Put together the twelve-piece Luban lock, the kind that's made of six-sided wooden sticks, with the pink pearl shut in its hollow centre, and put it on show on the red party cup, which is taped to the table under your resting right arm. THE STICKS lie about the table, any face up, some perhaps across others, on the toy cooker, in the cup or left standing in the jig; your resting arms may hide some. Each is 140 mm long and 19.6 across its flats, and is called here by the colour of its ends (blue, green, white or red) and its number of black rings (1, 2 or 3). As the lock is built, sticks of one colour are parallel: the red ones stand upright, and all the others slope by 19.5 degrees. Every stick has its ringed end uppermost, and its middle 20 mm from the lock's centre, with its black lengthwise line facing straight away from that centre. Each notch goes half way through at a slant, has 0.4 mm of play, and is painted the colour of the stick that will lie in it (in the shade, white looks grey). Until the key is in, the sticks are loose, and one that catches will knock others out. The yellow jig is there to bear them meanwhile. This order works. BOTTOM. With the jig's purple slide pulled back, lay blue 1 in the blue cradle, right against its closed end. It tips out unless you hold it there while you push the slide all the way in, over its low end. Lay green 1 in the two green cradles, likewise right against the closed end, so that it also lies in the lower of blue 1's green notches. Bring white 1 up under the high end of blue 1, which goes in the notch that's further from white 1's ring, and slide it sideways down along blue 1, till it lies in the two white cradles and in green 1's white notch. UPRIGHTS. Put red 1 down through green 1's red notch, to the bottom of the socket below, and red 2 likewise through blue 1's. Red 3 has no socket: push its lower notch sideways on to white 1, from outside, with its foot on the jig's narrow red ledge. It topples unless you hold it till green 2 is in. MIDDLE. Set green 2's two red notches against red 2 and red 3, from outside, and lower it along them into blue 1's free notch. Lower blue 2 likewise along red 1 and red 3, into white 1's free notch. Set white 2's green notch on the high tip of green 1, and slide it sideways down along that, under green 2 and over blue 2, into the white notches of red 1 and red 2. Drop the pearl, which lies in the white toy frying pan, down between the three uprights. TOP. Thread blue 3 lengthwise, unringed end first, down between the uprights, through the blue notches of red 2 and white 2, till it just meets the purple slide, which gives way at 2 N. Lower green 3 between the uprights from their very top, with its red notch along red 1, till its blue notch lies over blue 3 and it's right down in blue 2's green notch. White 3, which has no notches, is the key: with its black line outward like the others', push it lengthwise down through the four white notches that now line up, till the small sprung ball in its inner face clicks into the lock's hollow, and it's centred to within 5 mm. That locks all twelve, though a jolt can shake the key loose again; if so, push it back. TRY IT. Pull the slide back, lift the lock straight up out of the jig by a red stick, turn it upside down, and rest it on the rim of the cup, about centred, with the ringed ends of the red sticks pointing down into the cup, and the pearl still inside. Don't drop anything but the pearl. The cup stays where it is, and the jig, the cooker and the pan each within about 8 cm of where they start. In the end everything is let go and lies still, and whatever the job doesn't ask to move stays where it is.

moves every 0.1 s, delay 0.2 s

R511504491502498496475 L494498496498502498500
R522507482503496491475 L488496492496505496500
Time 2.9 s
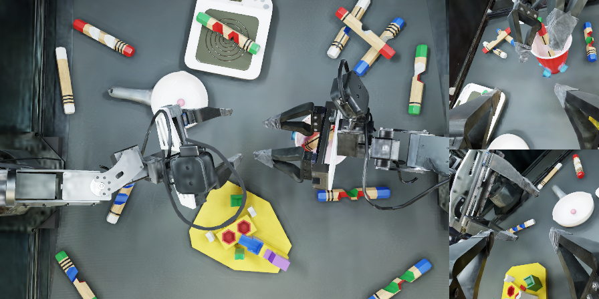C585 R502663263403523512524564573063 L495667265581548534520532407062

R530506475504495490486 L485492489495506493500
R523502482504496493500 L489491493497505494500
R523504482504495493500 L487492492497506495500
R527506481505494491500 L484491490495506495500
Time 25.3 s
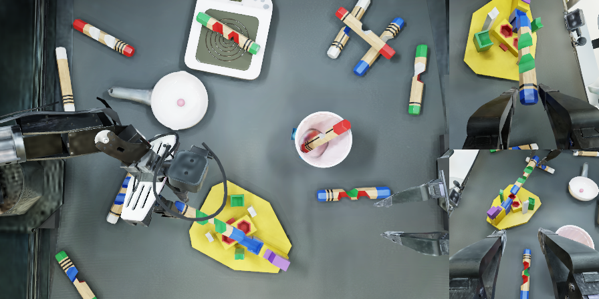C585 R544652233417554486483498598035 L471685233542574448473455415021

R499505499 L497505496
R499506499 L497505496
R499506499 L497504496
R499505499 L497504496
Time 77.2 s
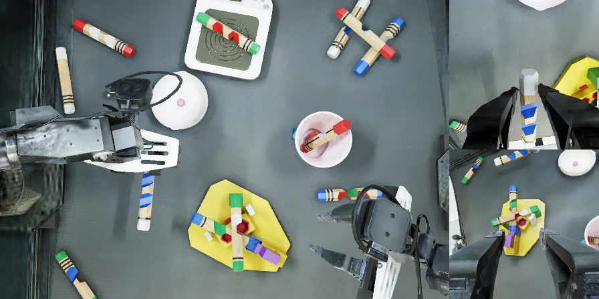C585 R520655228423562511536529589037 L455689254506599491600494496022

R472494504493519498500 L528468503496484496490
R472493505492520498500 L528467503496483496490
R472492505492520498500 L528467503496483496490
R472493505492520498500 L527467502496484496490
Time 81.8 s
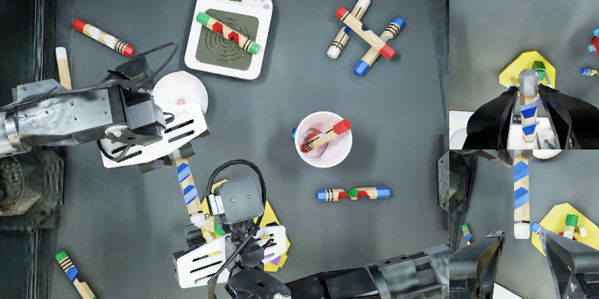C585 R480662232452580536588543522037 L471671256515598485594490533022

R496513501
R496509499
R497508499
R497508499
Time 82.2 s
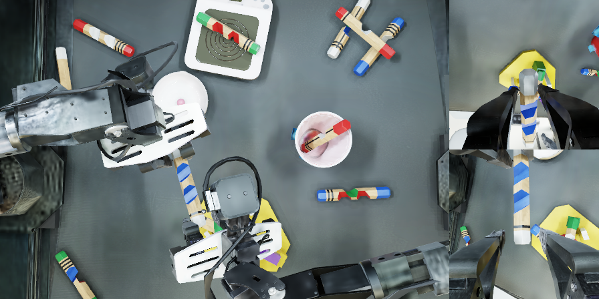C585 R479664233452580536588542522037 L471671256515598485594490533022

R496507498
R497506499
R497506499
R497506498
R497504498
R498502499
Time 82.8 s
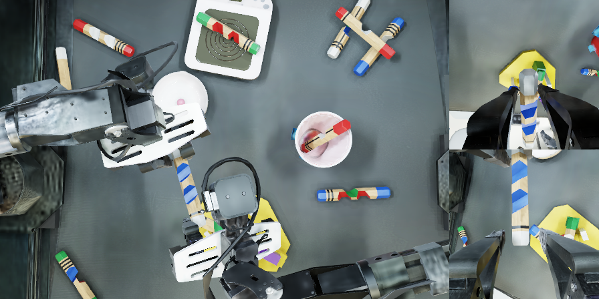C585 R479665233453580537588541522037 L471671256515598485594490533022

hold
hold
hold
R500500499500500501462
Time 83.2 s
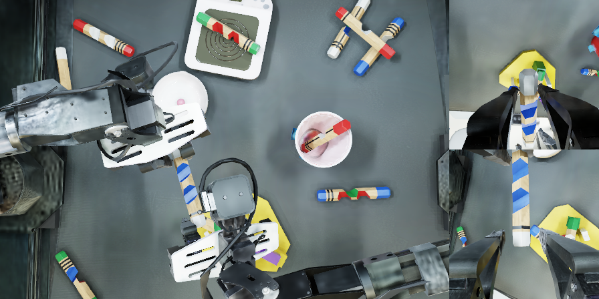C585 R479666233454581537589541522037 L471671256515598485594490533022

R500500499500500501462
R500500500500500501476
R501500500500500500481
R501500500500500500481
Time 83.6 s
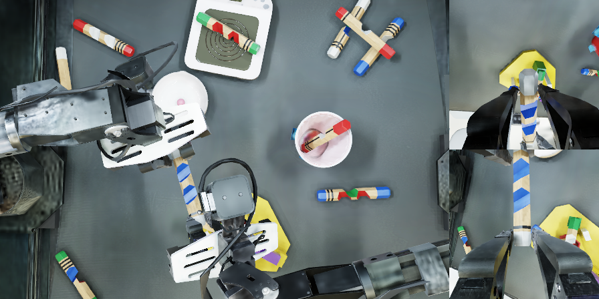C585 R478666233453580537588541522019 L471671256515598485594490533022

R501501500500500500481
hold
hold
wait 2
L500500500500500500515
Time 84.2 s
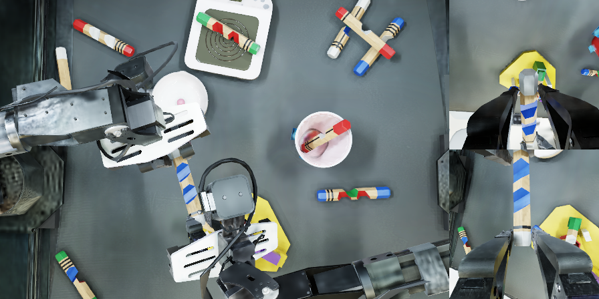C585 R478666233453580537588542522019 L471671256515598486594490533022

L500500499500501500515
L500501500500500500512
R500497500
R500498500
hold
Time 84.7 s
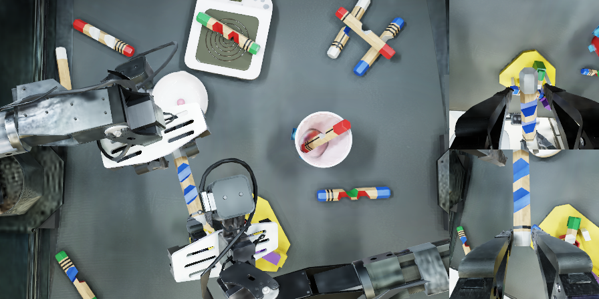C585 R478666233453581537588541522019 L471671256515598485594490533035

hold
R499498500 L497488502
R498498500 L496475504
R499496500 L490465505
R499494500500499502490 L483462505
R499494499 L486474505
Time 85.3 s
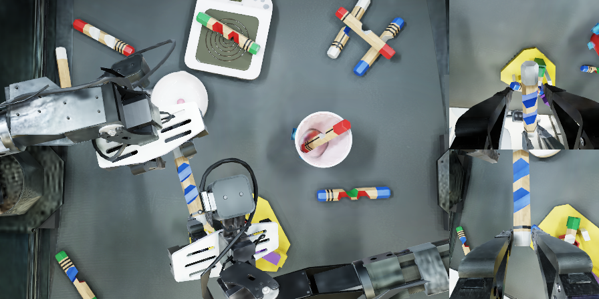C585 R479666233454581537589541522019 L470666255515598485594490532035

R499493500501496501490 L481480503501500499500
R500496502502494500490 L474481500501501498500
R501497502502493500490 L466479499502502499500
R501498502501495500490 L474489500
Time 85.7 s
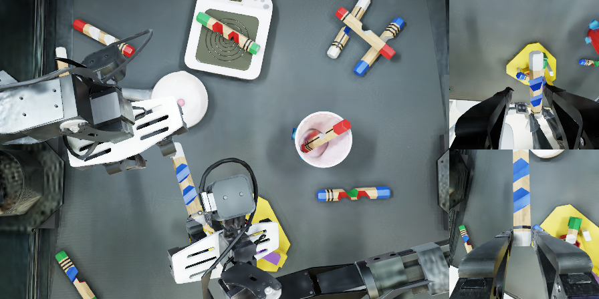C585 R478665233452580536588542524019 L464656255517598486594488531035

R501502505502490499490 L478494498505507498500
R501507506504484497490 L477496496508512496500
R501510508504481496490 L479497494510516494500
R501510508504480497490 L483499493511517493500
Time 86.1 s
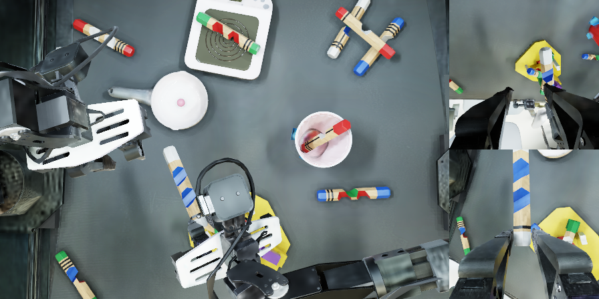C585 R479665232449580532585540536019 L455650254520597489595484525035

R501509508504480497490 L488502495512517494500
R501509506504479497490 L490503496512516494500
R502510506504479497490 L492503496511517494500
R502510506504480497490 L493504496511517493500
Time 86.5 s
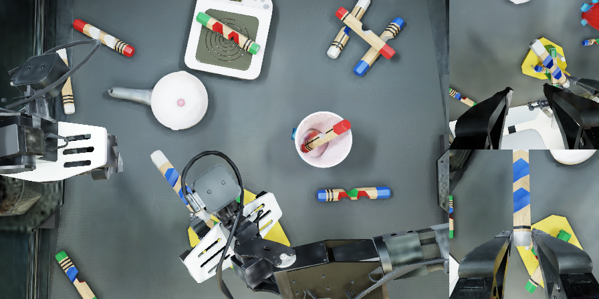C585 R479669234446581523574533559019 L449648252528596498596472502035

R502510506504480497490 L494504497512517493500
R502510506504480497490 L495504496512517493500
R501512506504480496490 L495505495512517494500
R501513506503481496490 L495505496512517494500
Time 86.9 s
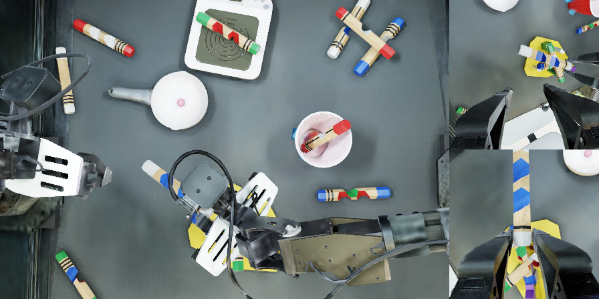C585 R480672236445582514556525579019 L446647250539592504590463478035

R502515506503481496490 L495504495512517494500
R502517506503481495490 L496505496512517494500
R501516505503481495490 L496505495512517494500
R501515505503481495490 L496505496512517493500
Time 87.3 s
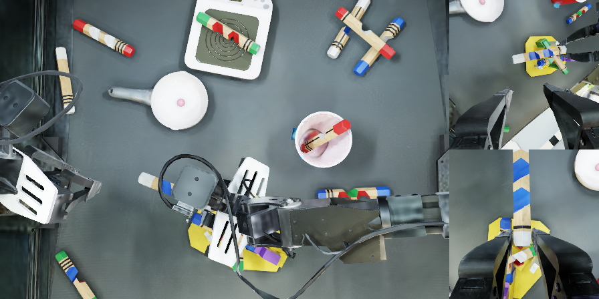C585 R481676238446584504533517593019 L444646247549587507579459455035

R501517505502481495490 L496505495513517493500
R500517505502481495490 L497504495513517493500
R500516505502481495490 L498505494513518494500
R499515505503481495490 L498505495513517494500
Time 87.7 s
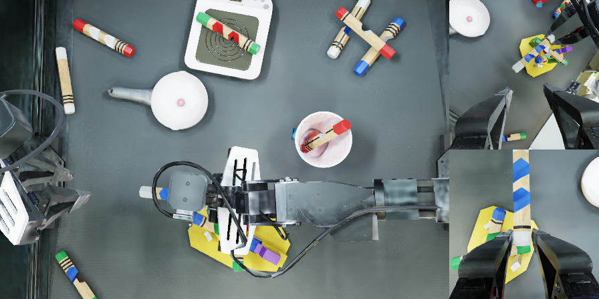C585 R483679239451587496508509599019 L442645245560579508563459434035

R498513505502481496490 L498506495512517494500
R498513505502481496490 L500507494512518495500
R498514505502481496490 L503508493512517495500
R498513506503481496490 L504509491512517494500
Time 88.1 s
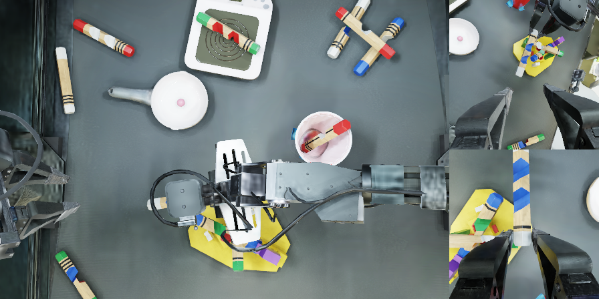C585 R484683241458590489481503598019 L439644243570572504542464417035

R498512505503481496490 L506511490512518494500
R499512503503481496490 L508513490513518494500
R505512497502485497490 L511514490512517494500
R511511491500489498490 L513515489512516494500
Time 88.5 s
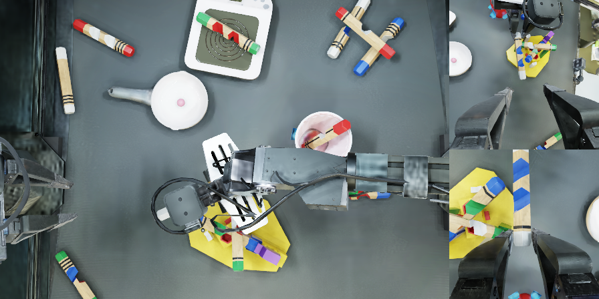C585 R485687243466593484456499590019 L440644239577564498519473406035

R516512487499495498490 L517516489512516493500
R517509487 L518517491512515493500
R511503488 L514515495508509496500
R509502489 L513515496506506498500
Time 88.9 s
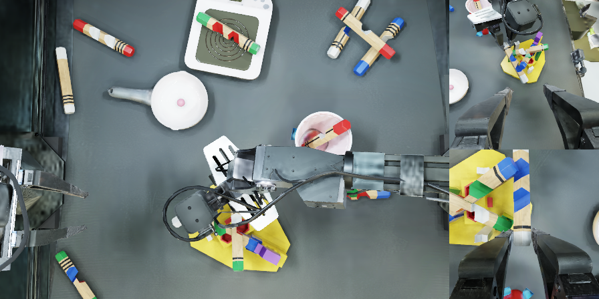C585 R489691242471594483445499584019 L443647235582556489496487401035

R508502490 L513515495505506499500
R507502490 L513515496505506500500
R506502491 L512514498504505500500
R506502492 L510514498504504500500
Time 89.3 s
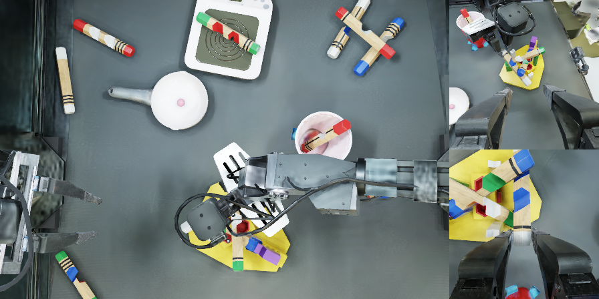C585 R493692239471594483445498583019 L447649233584552485485495401035

R505501492 L509513498503503501500
R503503495 L507511499502502502500
R501505498 L505511500501500503500
R500504499 L504509501
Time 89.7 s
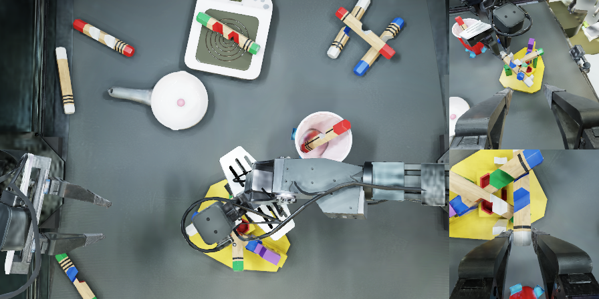C585 R495692238471594483445498583019 L449651232585550482479500402035

R500503498 L503509501501499503500
R500503497 L503509501501499503500
R500502497 L503509500501500503500
R500502497 L502507500
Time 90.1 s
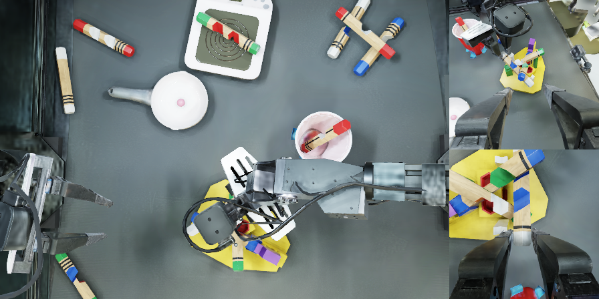C585 R495693238471594483445498583019 L450651232584551483480500402035

R500502497 L502504500
L501502501
hold
hold
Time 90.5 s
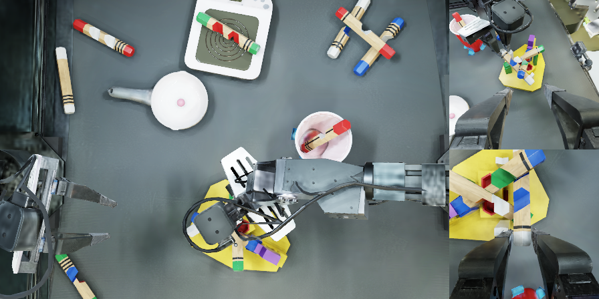C585 R495693238471594482445499584019 L450653232583553482479500402035

hold
hold
hold
R503502499
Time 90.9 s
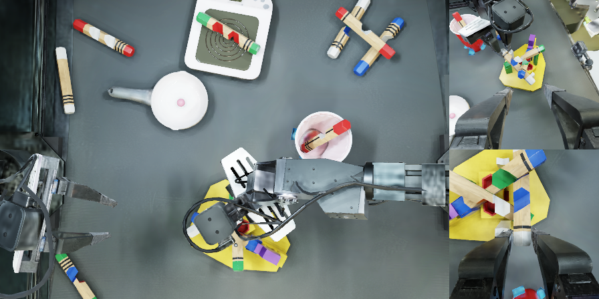C585 R495693237471594481445499584019 L450653232583553483479500402035

R505501498
R505500497
R504497496499501501490
R505497494
R505496494
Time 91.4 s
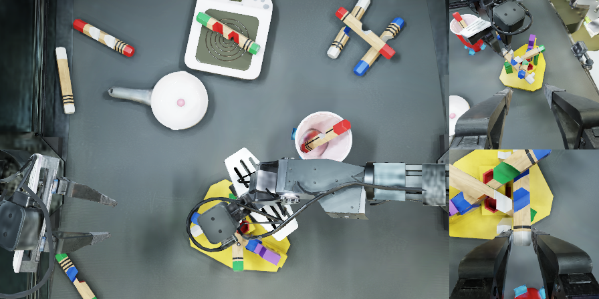C585 R497695237472594481446500584019 L450653232583553483480500402035

R503496495
R501496497
R500496497
R500496497
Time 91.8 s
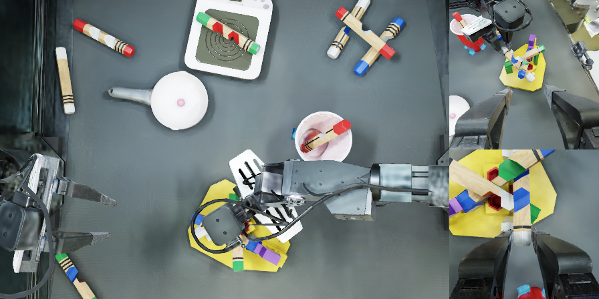C585 R498695237471594481446500584019 L450653232583553483479500402035

R500496496
R500496496
R500497497
hold
hold
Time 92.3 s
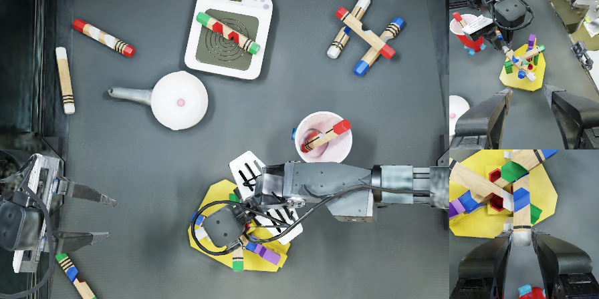C585 R498694236471594481446500584019 L450653232583553483479500402035

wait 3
R502501499
R504501498
R505502496
R505502495
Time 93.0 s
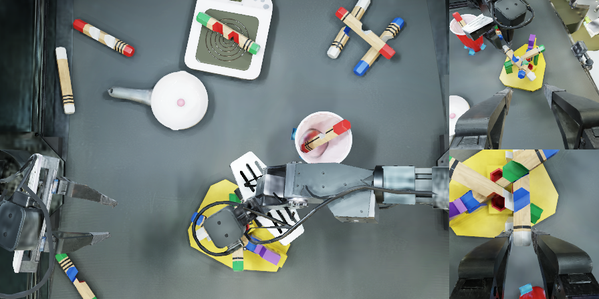C585 R499694236471594481446500584019 L450653232583553483479500402035

R506504495
R508504494
R506504495
R503503497
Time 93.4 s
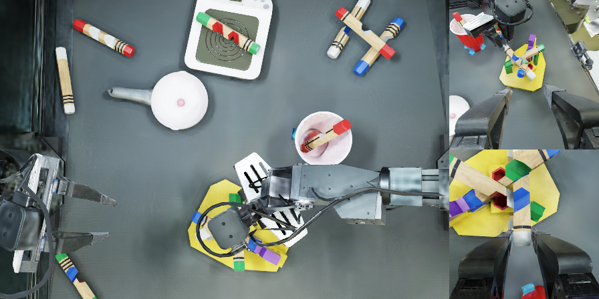C585 R500694235470593481447500585019 L450653232583553483479500402035

hold
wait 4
R500500500500500499519
R500500500500500499519
R500500500500500500516
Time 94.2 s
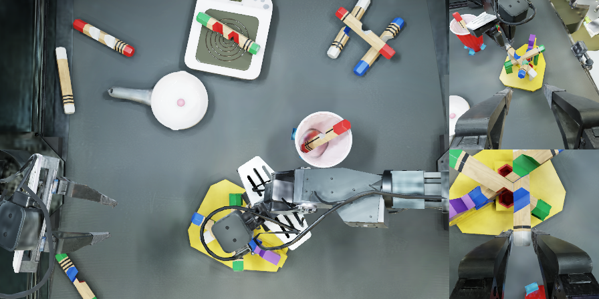C585 R501695234471594481446500584020 L450653232583553483479500402035

hold
hold
hold
hold
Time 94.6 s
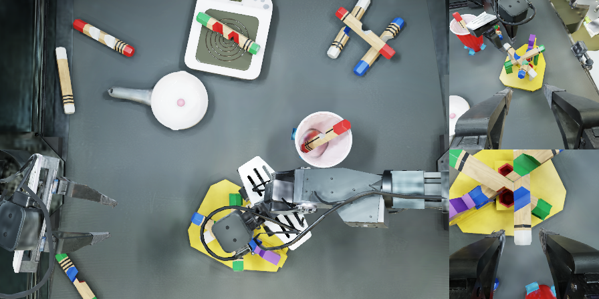C585 R501695234471594481446500584037 L450653232583553483479500402035

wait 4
R498498503
R497496505500501500500
R502486508
R507477510499502500500
R514472519500506499500
R519474527500510498500
R515483523500508498500
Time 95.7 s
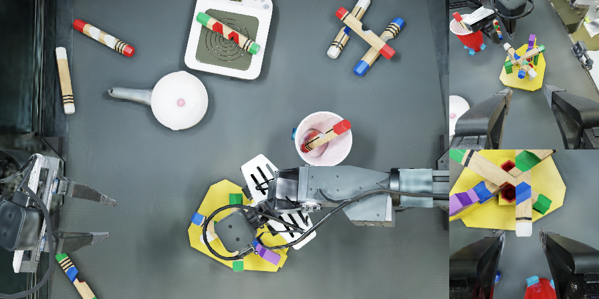C585 R503691235472594481447501585037 L450653232583553483479500402035

R519492526499511497500
R523498531499514495500
R521498531500514495500
R523499533500514495500
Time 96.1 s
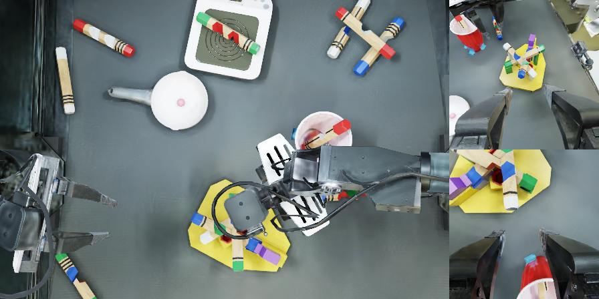C585 R509684243472595483456503590037 L450653232583553483479500402035

R524499534500515495500
R523500531499514495500
R522501533499515495500
R523501535500515495500
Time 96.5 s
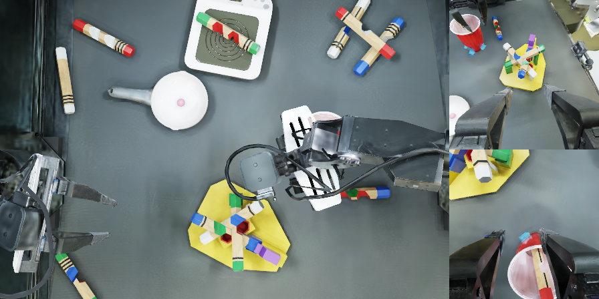C585 R516683254474596488472505596037 L450653232583553483479500402035

R521501533500514495500
R522502534500515495500
R523504535499516494500
R521504532499514495500
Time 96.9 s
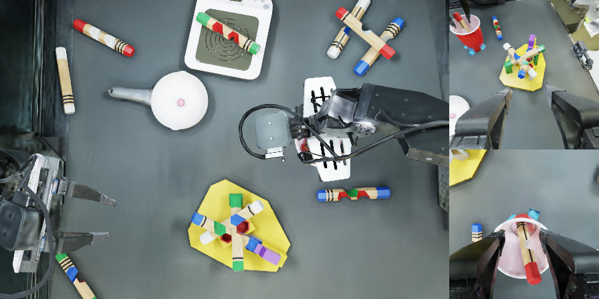C585 R522682265477597492489506599037 L450653232583553483479500402035

R523506533499514495500
R525507534499515494500
R524508530499514494500
R525509531499515494500
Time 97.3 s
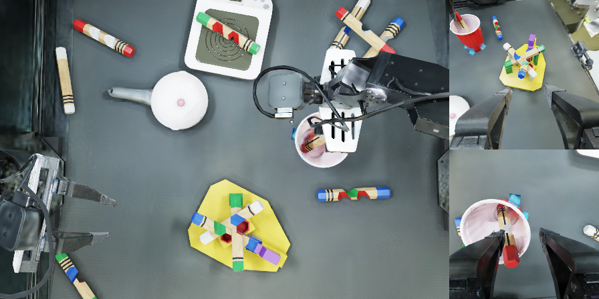C585 R529683276481598495506507600037 L450653232583553483479500402035

R526511531499516494500
R525511528499514494500
R527514529499514494500
R528516530498515494500
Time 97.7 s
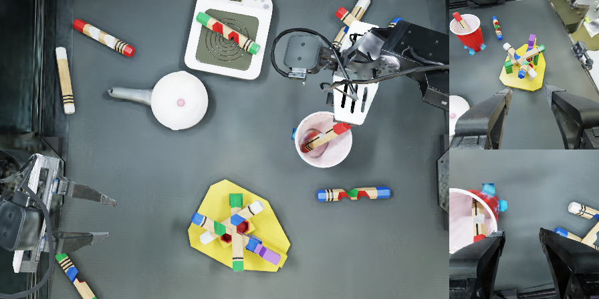C585 R536684287485599498524506597037 L450653232583553483479500402035

R526516528498514494500
R526516530498515494500
R526517531498515494500
R524516530498514494500
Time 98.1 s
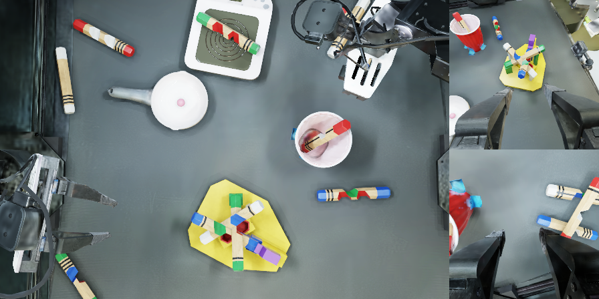C585 R544687297489599500539504592037 L450653232583553483479500402035

R523515532499515494500
R521513530499514495500
R519512528499512496500
R515509523499510497500
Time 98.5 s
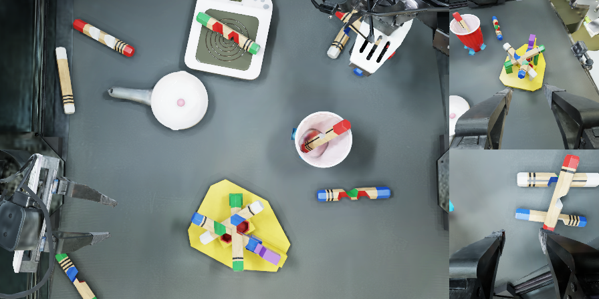C585 R552691306495600500555503584037 L450653232583553483479500402035

R511511517500507497500
R508513513499505498500
R506514512500504498500
R506513510499504498500
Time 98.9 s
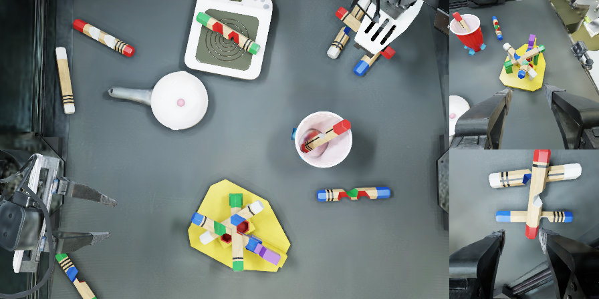C585 R556694313498600500563501578037 L450653232583553483479500402035

R506511509499504498500
R506510509500504499500
R505509509500503499500
R506511508500503499500
